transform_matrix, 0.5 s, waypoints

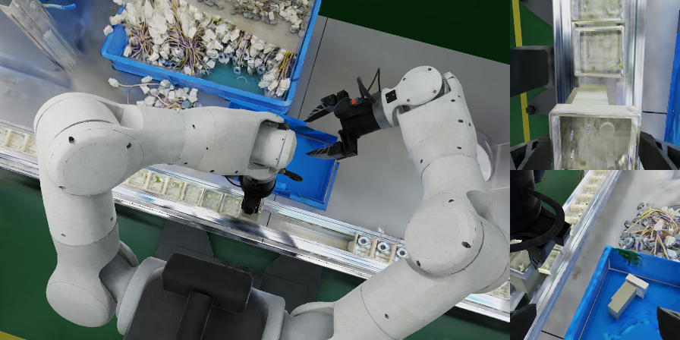R 411 -104 312, -32 71 -63, 94 34 -10, 79. L 251 -17 222, -24 1 -97, 97 -1 -24, 51. Camera 100 -56 1114, 24 7 -97, 28 -96 1
right matrix: -0.138 0.937 -0.322 0.411 0.620 0.335 0.710 -0.104 0.772 -0.102 -0.627 0.312; gripper: 0.079
left matrix: 0.011 0.971 -0.240 0.251 1.000 -0.009 0.010 -0.017 0.007 -0.240 -0.971 0.222; gripper: 0.051

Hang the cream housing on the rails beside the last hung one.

right matrix: -0.138 0.937 -0.322 0.411 0.620 0.335 0.710 -0.104 0.773 -0.101 -0.627 0.312
left matrix: 0.012 0.971 -0.240 0.251 1.000 -0.010 0.009 -0.018 0.006 -0.240 -0.971 0.211; gripper: 0.038
